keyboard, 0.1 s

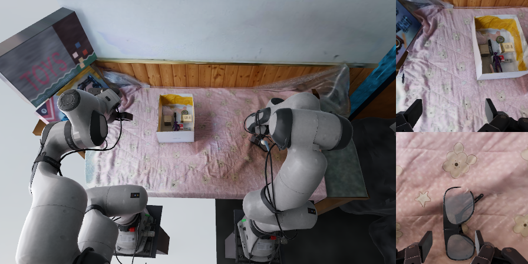R 386 1097 658, 0 100 0, 66 0 75, 64. L -345 759 563, 5 88 47, 100 -4 -5, 89. Camera 1157, 1 84 55, 100 -1 0

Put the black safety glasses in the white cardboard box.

R> f3
